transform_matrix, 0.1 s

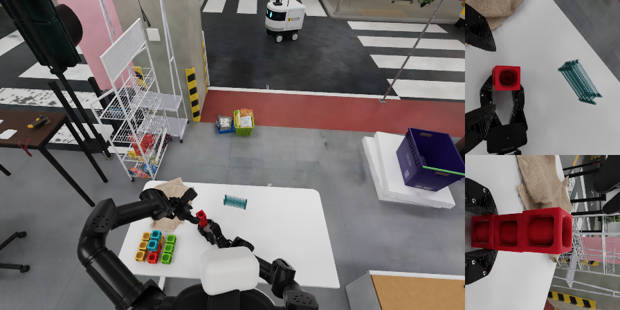R 519 190 20, 68 64 -37, 69 -73 0, 44. L 503 209 163, 33 -38 -86, -76 -65 0, 76. Camera -74 -26 1335, 66 4 -75, 8 -100 1
right matrix: 0.268 0.687 0.676 0.519 0.258 -0.727 0.637 0.190 0.928 0.004 -0.372 0.020; gripper: 0.044
left matrix: 0.560 -0.760 0.331 0.503 -0.658 -0.650 -0.381 0.209 0.504 -0.005 -0.864 0.163; gripper: 0.076

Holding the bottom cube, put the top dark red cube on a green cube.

right gripper: 0.037
left matrix: 0.566 -0.760 0.321 0.514 -0.660 -0.650 -0.375 0.195 0.494 0.001 -0.870 0.131; gripper: 0.058
